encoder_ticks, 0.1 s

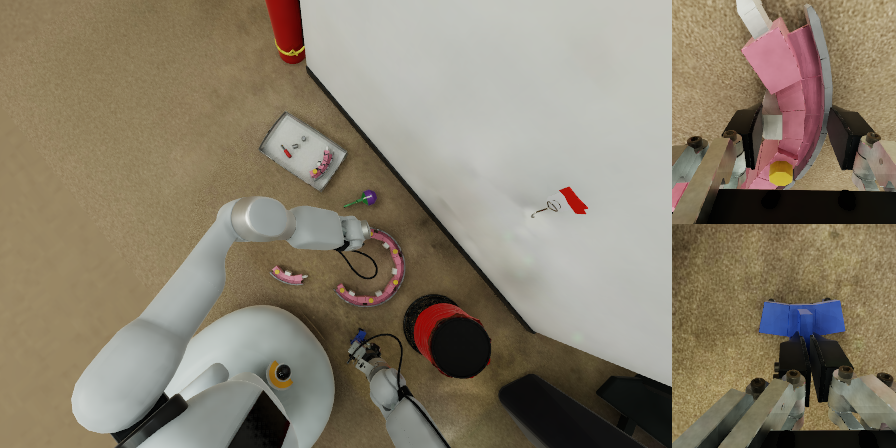R joints 8 49 -102 94 24 -23 -11, 222 -168 62, -5 20 -98, 97 24 0, 8. L joints -6 -71 88 -53 77 -28 12, 476 135 20, 15 -8 -99, 46 89 -1, 47. Camera 382 164 1267, 4 5 -100, 76 -65 0
2141,2601,889,3119,2322,1786,1922,8,1977,1245,3053,1443,2924,1728,2188,47

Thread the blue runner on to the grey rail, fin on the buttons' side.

2149,2576,881,3119,2322,1767,1924,0,1977,1245,3053,1443,2924,1728,2188,21
